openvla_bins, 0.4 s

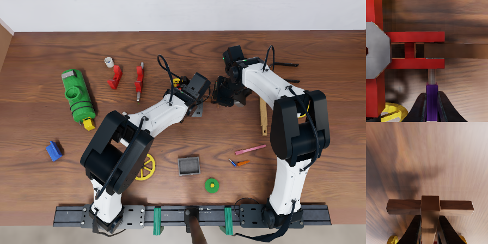R 121 -86 828, -35 28 90, -13 93 -34, 11. L 25 -56 815, 10 -4 99, 99 8 -10, 9. Camera 794, 0 -34 -94

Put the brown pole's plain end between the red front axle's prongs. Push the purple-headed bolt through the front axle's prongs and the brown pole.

128 128 128 128 127 128 0 129 122 130 128 128 128 0
